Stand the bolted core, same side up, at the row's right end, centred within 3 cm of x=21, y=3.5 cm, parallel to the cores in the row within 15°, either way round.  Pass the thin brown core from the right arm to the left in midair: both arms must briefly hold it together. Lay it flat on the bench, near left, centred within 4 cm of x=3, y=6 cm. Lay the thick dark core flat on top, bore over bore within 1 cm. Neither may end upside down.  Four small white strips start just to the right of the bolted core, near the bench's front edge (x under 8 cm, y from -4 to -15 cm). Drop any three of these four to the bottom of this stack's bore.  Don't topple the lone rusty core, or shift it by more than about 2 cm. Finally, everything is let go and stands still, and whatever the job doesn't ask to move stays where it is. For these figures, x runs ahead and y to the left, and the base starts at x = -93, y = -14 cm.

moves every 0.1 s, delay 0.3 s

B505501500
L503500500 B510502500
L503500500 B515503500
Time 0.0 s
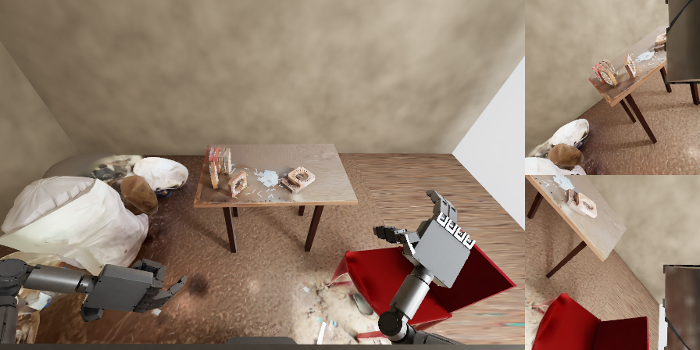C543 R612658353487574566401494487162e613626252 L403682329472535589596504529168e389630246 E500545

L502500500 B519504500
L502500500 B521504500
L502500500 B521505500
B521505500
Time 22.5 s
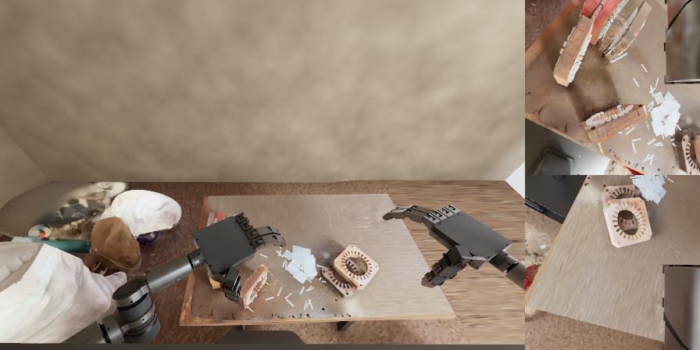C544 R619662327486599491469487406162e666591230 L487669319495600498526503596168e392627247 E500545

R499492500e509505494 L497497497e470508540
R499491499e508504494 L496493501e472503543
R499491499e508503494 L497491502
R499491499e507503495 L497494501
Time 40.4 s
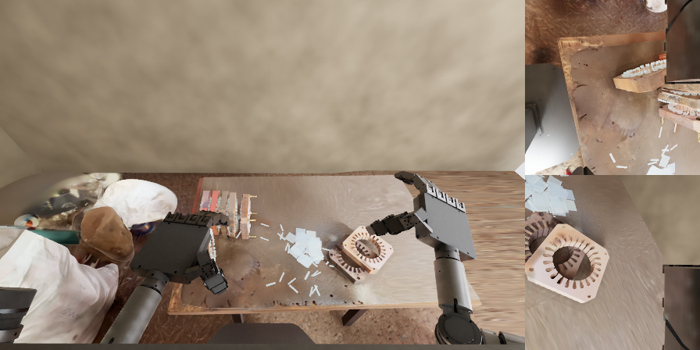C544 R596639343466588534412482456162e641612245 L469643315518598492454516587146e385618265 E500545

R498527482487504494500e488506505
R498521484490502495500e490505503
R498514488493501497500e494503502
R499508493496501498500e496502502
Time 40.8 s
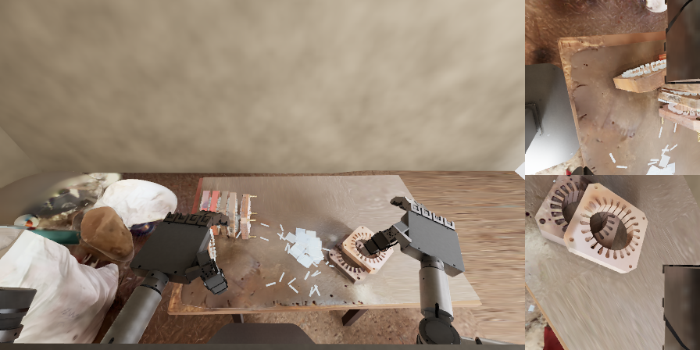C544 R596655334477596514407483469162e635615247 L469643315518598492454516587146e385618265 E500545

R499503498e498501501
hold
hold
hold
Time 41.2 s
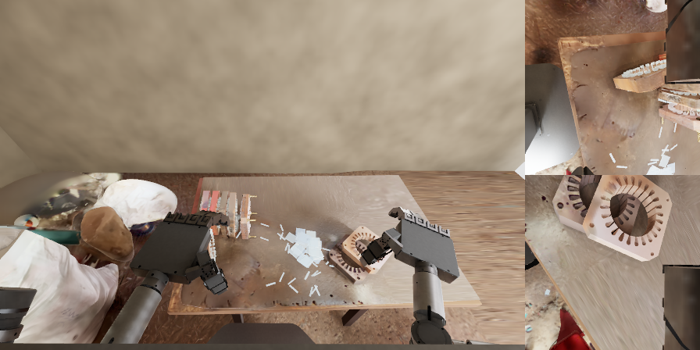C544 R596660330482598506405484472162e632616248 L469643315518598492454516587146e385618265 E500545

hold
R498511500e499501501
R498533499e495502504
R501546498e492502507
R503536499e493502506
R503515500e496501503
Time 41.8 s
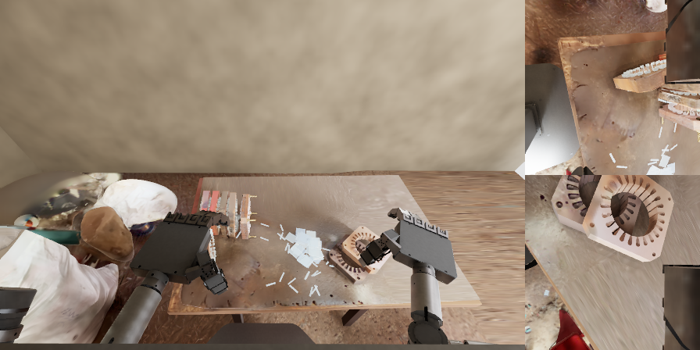C544 R595664330482598506405484473162e632616249 L469643315518598492454516587146e385618265 E500545

R501502500
hold
hold
hold
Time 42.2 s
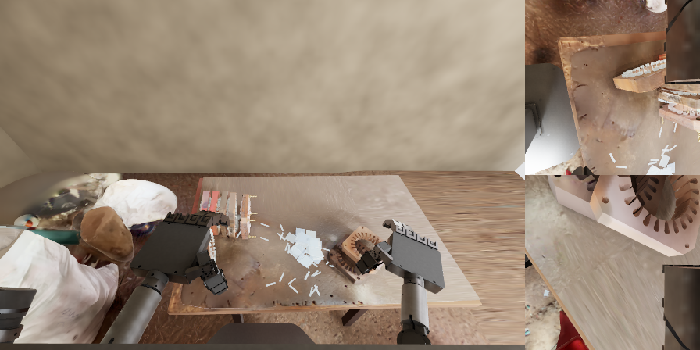C544 R596675330482598506405484473162e630617251 L469643315518598492454516587146e385618265 E500545

hold
R498500499500501500475
R497500498500501501475
R497500499500500501479
R499500499500500500488
R500500500500500500483
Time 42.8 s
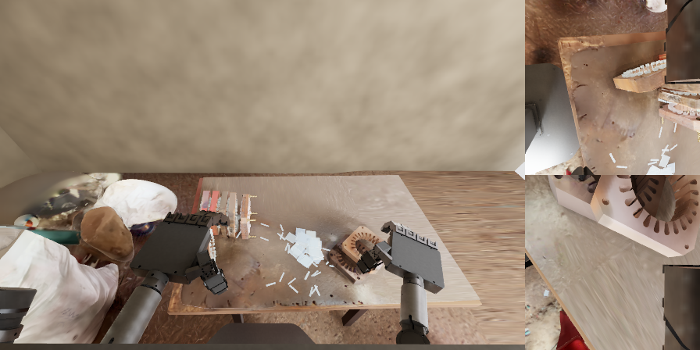C544 R596675329482598506405484473142e629617251 L469643315518598492454516587146e385618265 E500545

R500501500500500500488
R500501500500500500495
hold
hold
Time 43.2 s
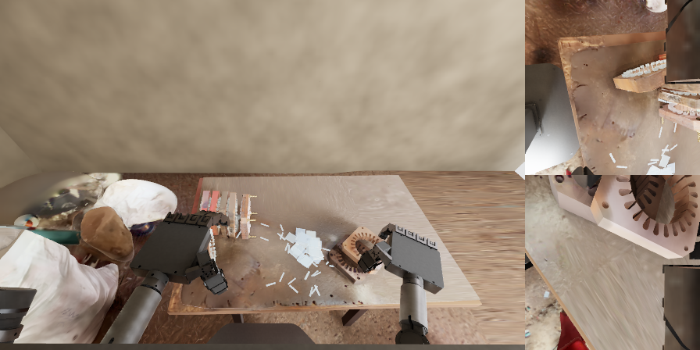C544 R595675329481598506405484473118e629617251 L469643315518598492454516587146e385618265 E500545

hold
R501500501500500500488
R503500503500500500488
R505500504500500500483
R506500504500500500487
R506500505500500500481
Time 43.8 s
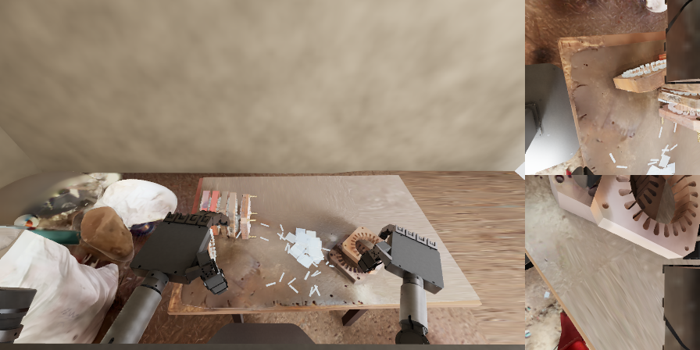C544 R595675330481598506405483473112e629617251 L469643315518598492454516587146e385618265 E500545

R506501505500500499483
R504501503500500499483
R502501502500500500485
R502498501500500500486
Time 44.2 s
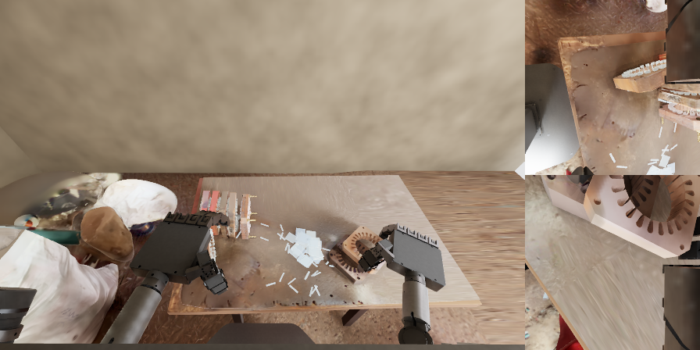C544 R597675331480598506405483473101e631616251 L469643315518598492454516587146e385618265 E500545

R501496500499500500486
R500489500499500500487
R500482501
R500473502
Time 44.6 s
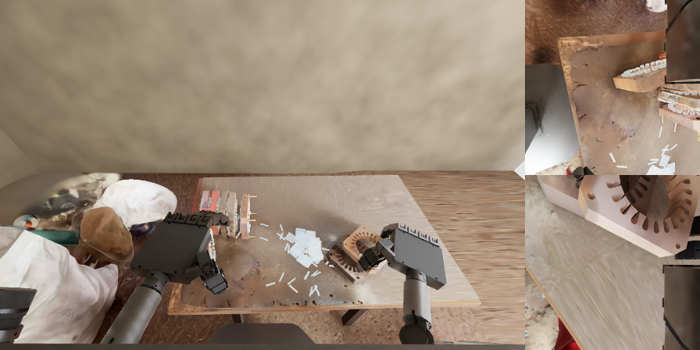C544 R598675332481598506405483473098e631616251 L469643315518598492454516587146e385618265 E500545

R499468502
R499480501
R499494501
hold
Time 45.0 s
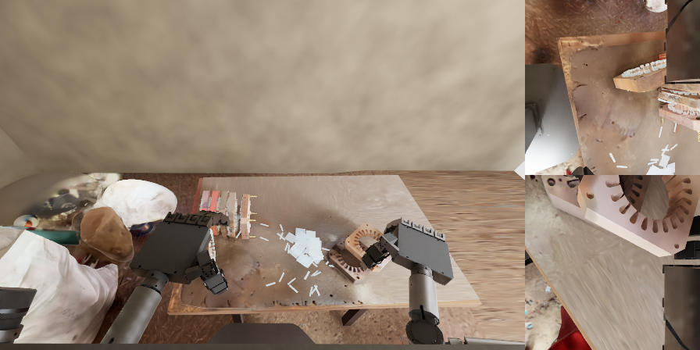C544 R599667331483598503405484473098e634614252 L469643315518598492454516587146e385618265 E500545

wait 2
R487501503501496501490e497501503
R454503508500488503490e487502512
R413504511499478505490e474503524
R379500508500468506490e462501533
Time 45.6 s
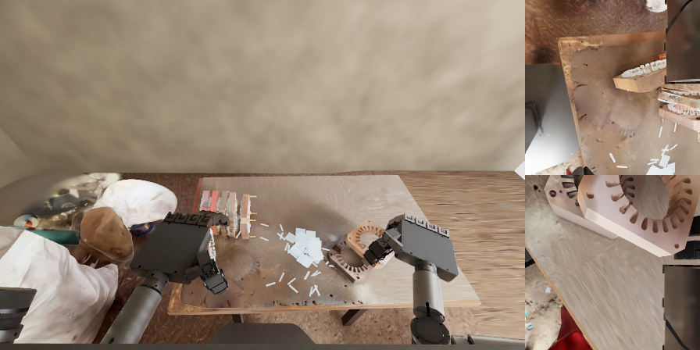C544 R598663332482598504405484472098e633614253 L469643315518598492454516587146e385618265 E500545

R362494498501462504490e455496538
R361490485502460501490e451491538
R373489474503461499490e451486534
R396490467503465497490e456484528
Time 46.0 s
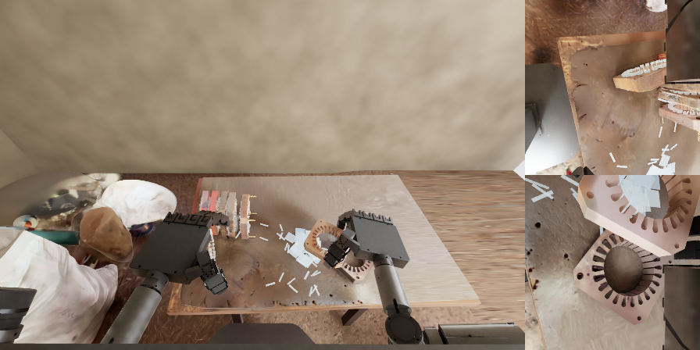C544 R558665335476597495423478440098e623614263 L469643315518598492454516587146e385618265 E500545

R427494470504473495490e465485520
R459497481503484496490e478490511
R485499493501494499490e491496504
R497499500
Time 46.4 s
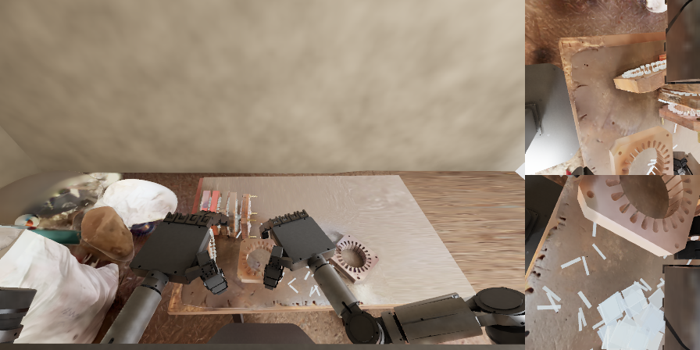C544 R510662324484598486465481408098e606609276 L469643315518598492454516587146e385618265 E500545

R500500500
hold
hold
hold
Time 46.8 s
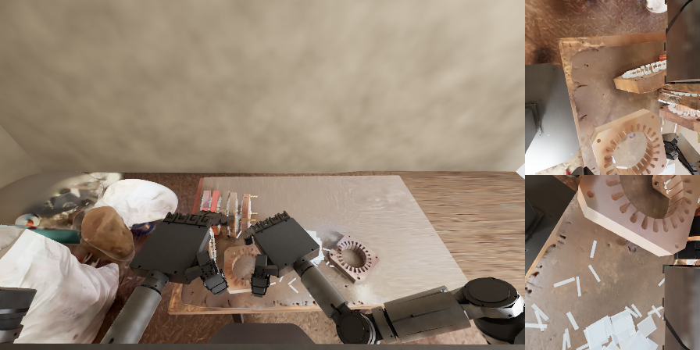C544 R503661322487598487473483405098e601606278 L469643315518598492454516587146e385618265 E500545

hold
L502505501
L505511501
L506514501
L505514500
L505513500
L504511501
L504511501500500500495
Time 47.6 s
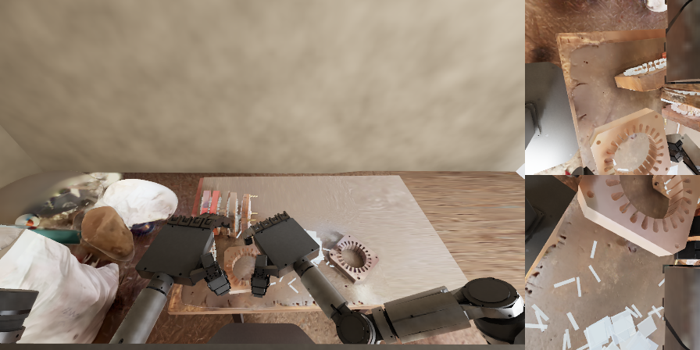C544 R503661321487598486473483405098e601606278 L471647315518598492453516587146e386618264 E500545

L504511500500500500495
L504511500
L504510500
L504509500
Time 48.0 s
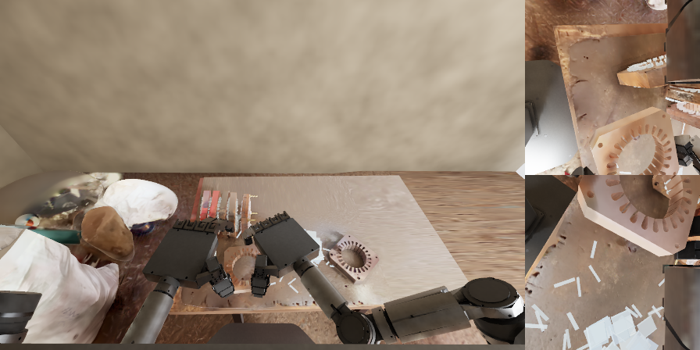C544 R503661321487598486473483405098e601606278 L473652316518598492453516587143e388619263 E500545

L503508500
L503508500
L502505500
L502504500
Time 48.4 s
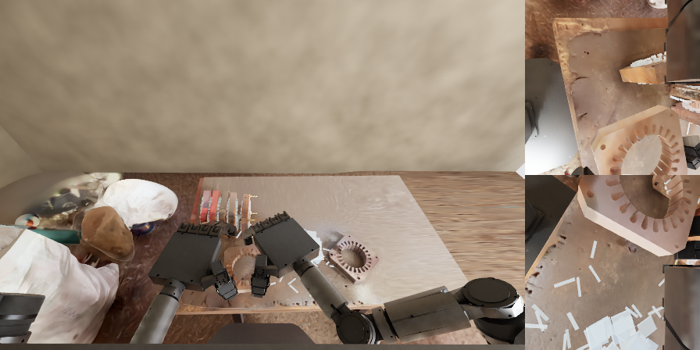C544 R503661321487598486473483405098e601606278 L474656316518598492453515587142e389619262 E500545

L502505500
L502506500
L502505500
L501504500
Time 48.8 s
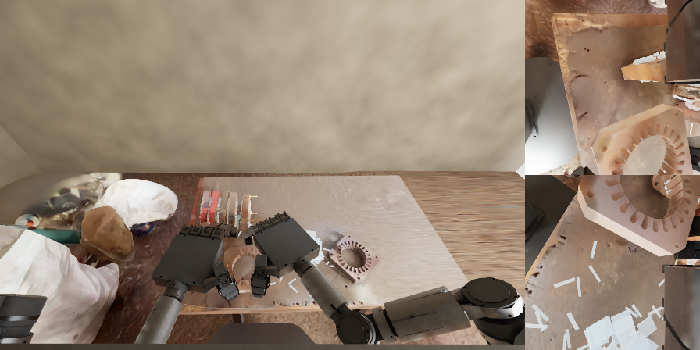C544 R503661321487598486473483405098e601606278 L475658316518598492453515587142e390620262 E500545

L501504500
L501504500
L501504500
L501503500
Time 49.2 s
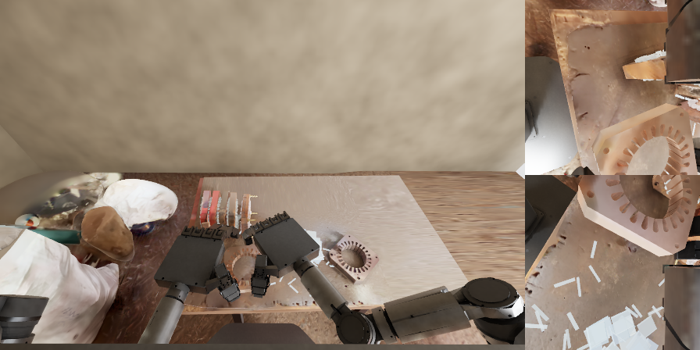C544 R503661321487598486473483405098e601606278 L476660316518598492453515587142e391620262 E500545

L501503500
L501503500
L501503500
L501503500
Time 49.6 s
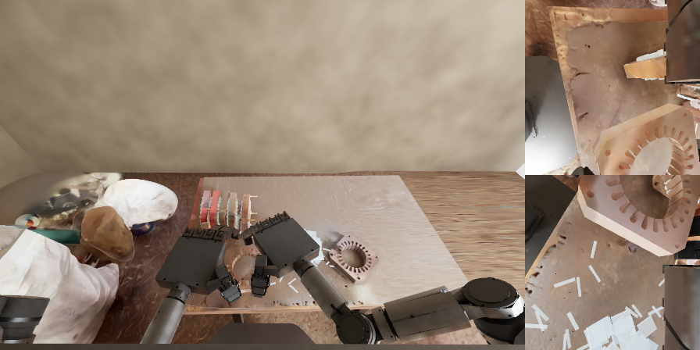C544 R503661321487598486473483405098e601606278 L476661316518598492453515587142e391620262 E500545

L501502500
L502502500500500500494
L502502499500500500494
L502501499
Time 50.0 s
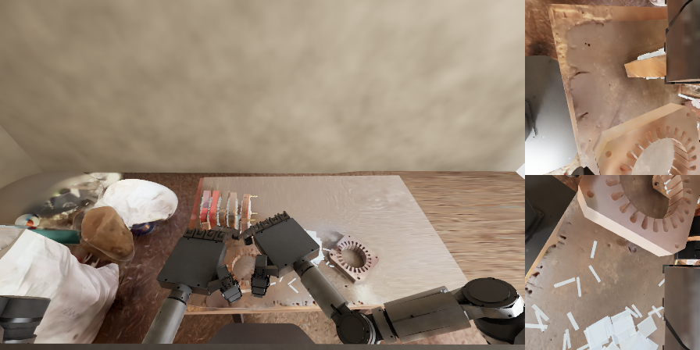C544 R503661321487598486473483405098e601606278 L476662316518598492453515587142e392620261 E500545

L502501499
L502502499
L502502500
hold
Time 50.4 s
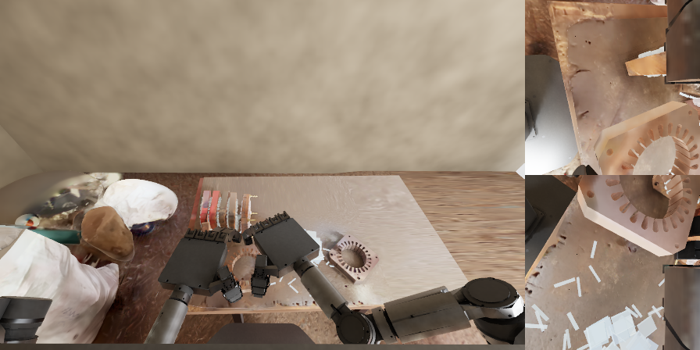C544 R503661321487598486473483405098e601606278 L477662316518598492453515587136e392620261 E500545

hold
hold
hold
L502501500500500500492
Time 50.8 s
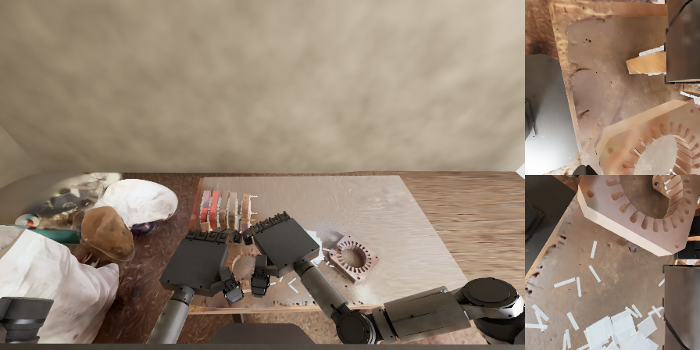C544 R503661321487598486473483405098e601606278 L478663315518598492453515587136e393620261 E500545

L504501499500500500492
L505501499500500500488
L506501500500500500491
L504501500
L503501501500500499493
L502501503500500499493
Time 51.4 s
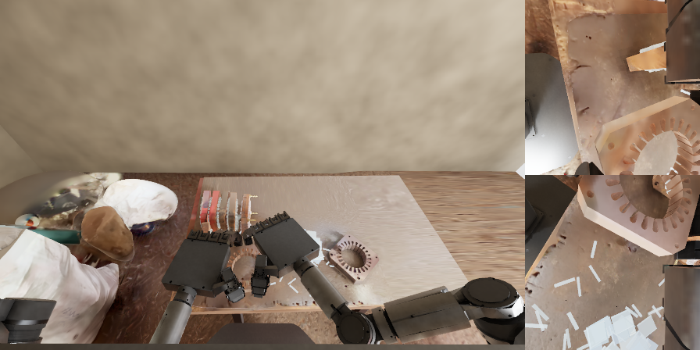C544 R503661322487598487473484405097e601606278 L479663315517598492453515587123e394620261 E500545

L501500502
L502500501500500500491
L502500502500500500491
L502500502500500500494
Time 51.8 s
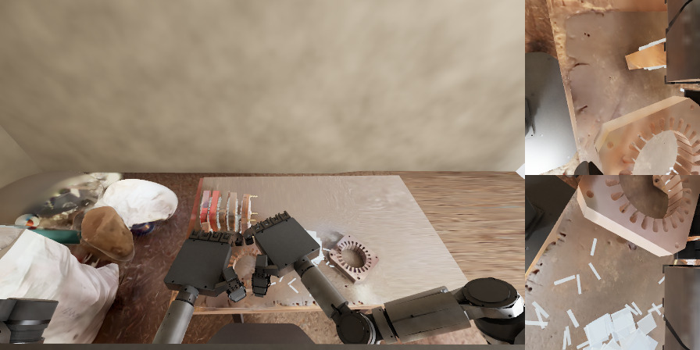C544 R504662322488598487473484405097e601606278 L480663316518598493453515587118e395620261 E500545

L501500502500500500488
L501500502500500499488
L501500502500500499491
L500500502500500500493
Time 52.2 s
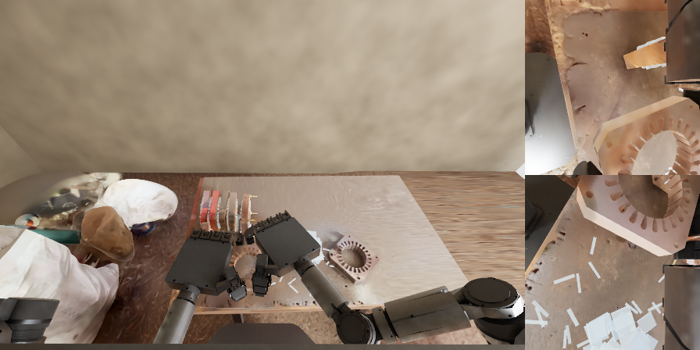C544 R504662322488598487472484405097e601606278 L480663316517598493453514587113e396620261 E500545

L501500502500501500485
L501500502500501500486
L500500503500500500488
L500500502500500499490
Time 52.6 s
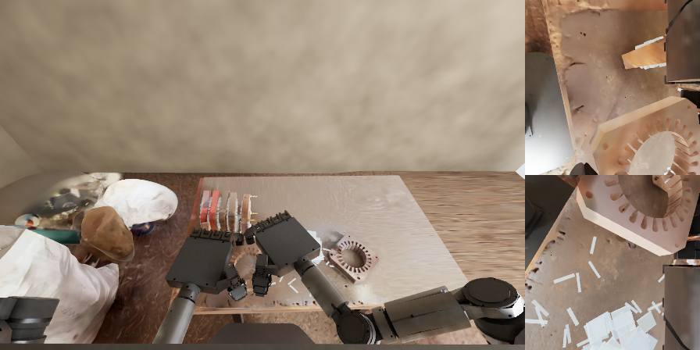C544 R504662322488599487472485405096e601606278 L480663317517598493453514587108e396620261 E500545

L500500502500500499481
L501501502500500500481
L501501502500500500484
L501500502500500499486
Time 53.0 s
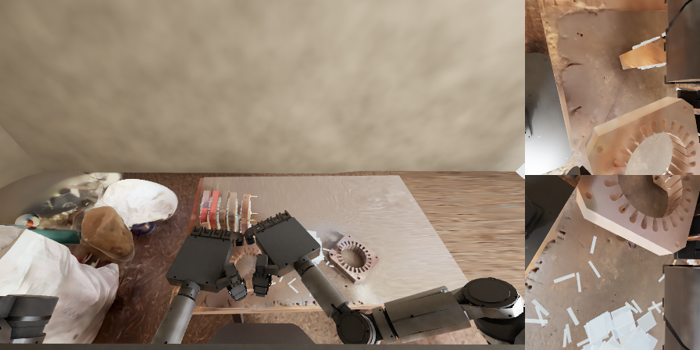C544 R504662322488599487472485405096e601606278 L480663318517598493454514587104e396620262 E500545

L501500501499500499486
L500500500499500500486
hold
hold
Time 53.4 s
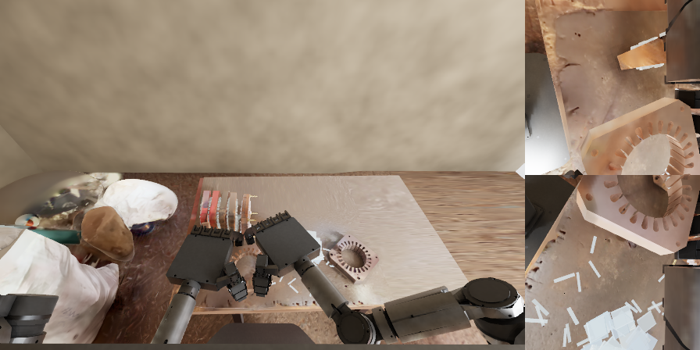C544 R504662322489599488472485405096e601606278 L480663319517598493453514587100e396620262 E500545

hold
hold
hold
hold
hold
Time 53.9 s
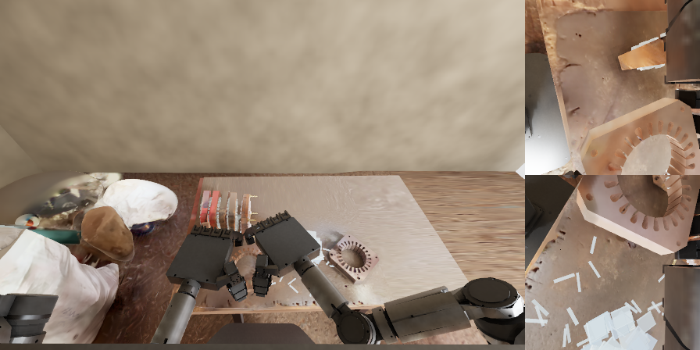C544 R504662322489599488472485405096e601607278 L480663319517598492453515587099e395620262 E500545

R500500498500500500507
R501500496
R501500494500500501514
R501500495
R503500495
R505500495500500500495 L502500500
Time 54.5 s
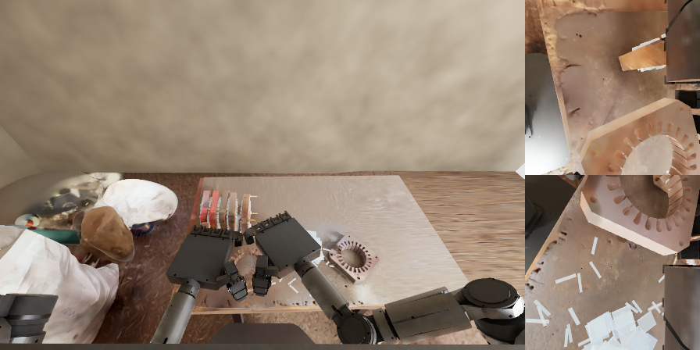C544 R504661321488599488472485405102e601607278 L480664319517598492453515587098e395620262 E500545

R506501495500500500504
R506502495
R508502497500500499512
R511501499500500499509
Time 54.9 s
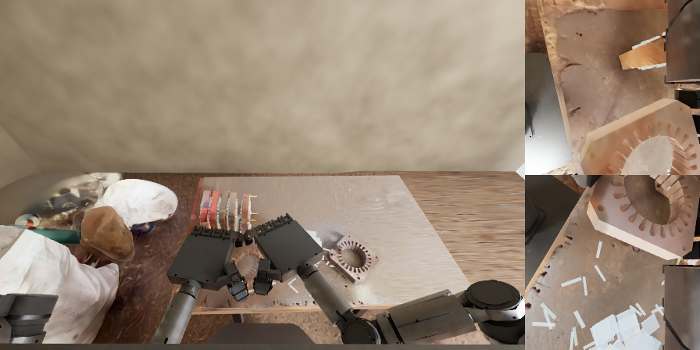C544 R505661319486598487473484405112e603607277 L480664319517598492454516587098e396620262 E500545

R512501500500500499514
R513502501500500499511
R511489502500500499516
R509477502500500499512
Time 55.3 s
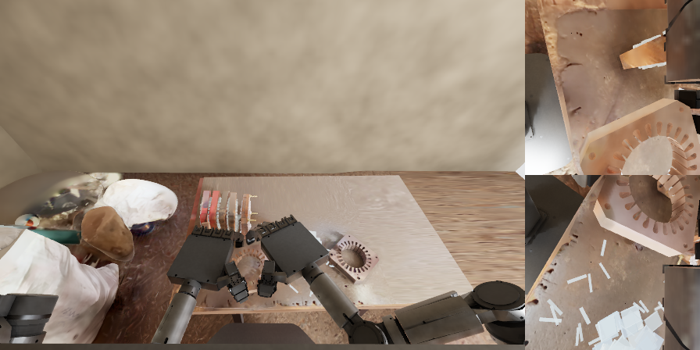C544 R507660317486598487473484405128e606607277 L480664319517598491454516587098e396620262 E500545

R507471501500500500517
R508472501500500500513
R505484501500500500505
R502497501
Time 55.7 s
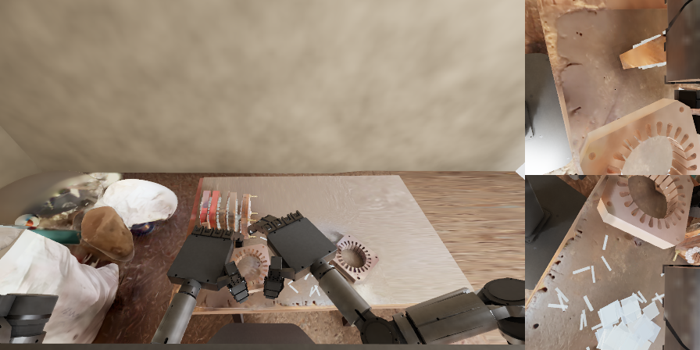C544 R511654317486598487473483405152e610606278 L480664319517598491454516587098e396620262 E500545

hold
hold
hold
hold
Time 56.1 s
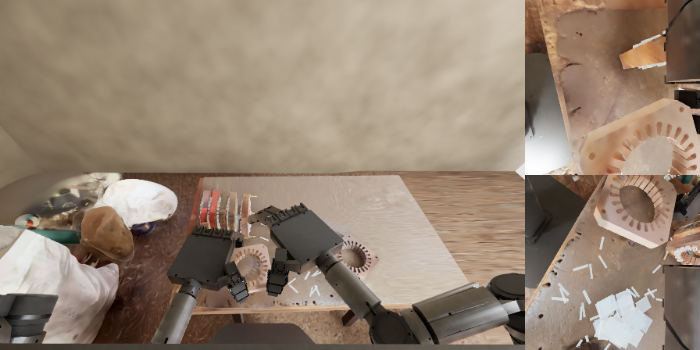C544 R512647318485598487473483405161e613604279 L480664319517598491454516587098e396620262 E500545

L498504496501496504490
L497508491502492508490
L499508490502493508490
L499510492501494506490
L498511493501494506490
L497512492502494506490
